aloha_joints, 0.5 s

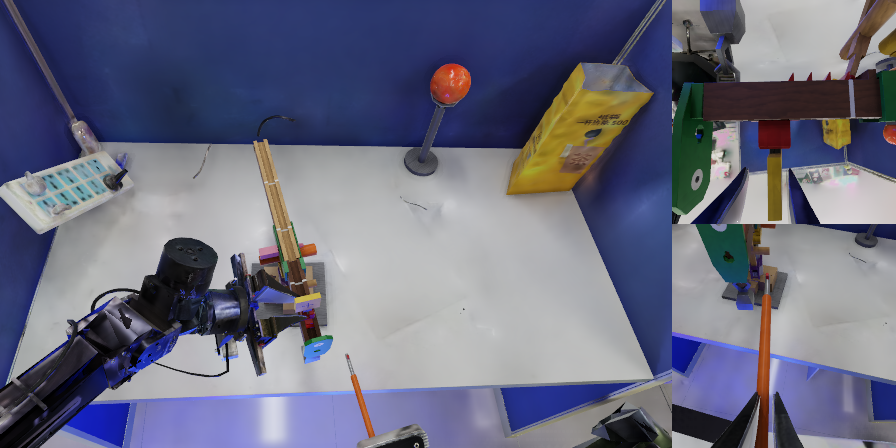R joints 118 77 60 -94 53 111, 65 -104 201, 79 16 -60, 23 -97 4, 8. L joints -38 73 59 -21 32 -154, 248 0 240, 21 -84 -50, 98 21 4, 23. Camera -2 9 853, 54 -10 -84, -6 -99 8
[-0.663, 1.269, 1.030, -0.366, 0.565, -2.687, 0.26, 2.052, 1.338, 1.041, -1.645, 0.926, 1.946, 0.10]

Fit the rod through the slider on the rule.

[-0.686, 1.281, 1.026, -0.339, 0.546, -2.703, 0.28, 2.005, 1.456, 1.156, -1.557, 0.961, 1.887, 0.00]
